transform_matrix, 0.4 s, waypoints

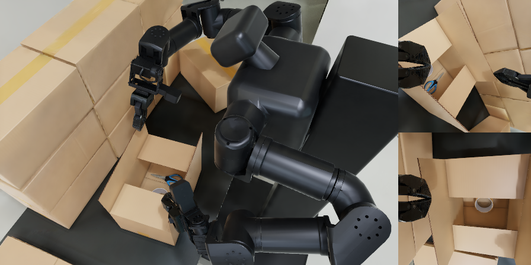R 385 126 346, 9 35 -93, -17 93 33, 0. L 158 311 347, 68 -39 -62, -55 -83 -7, 0. Camera -87 583 1229, 25 -50 -83, -90 -43 -1
right matrix: -0.982 -0.167 0.088 0.385 -0.126 0.929 0.349 0.126 -0.140 0.332 -0.933 0.346; gripper: 0.000
left matrix: 0.486 -0.549 0.680 0.158 -0.390 -0.833 -0.393 0.311 0.782 -0.074 -0.619 0.347; gripper: 0.000

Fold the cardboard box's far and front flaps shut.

right matrix: -0.981 -0.173 0.082 0.422 -0.133 0.924 0.357 0.135 -0.137 0.340 -0.930 0.342
left matrix: 0.490 -0.541 0.684 0.112 -0.385 -0.838 -0.387 0.305 0.782 -0.074 -0.619 0.341
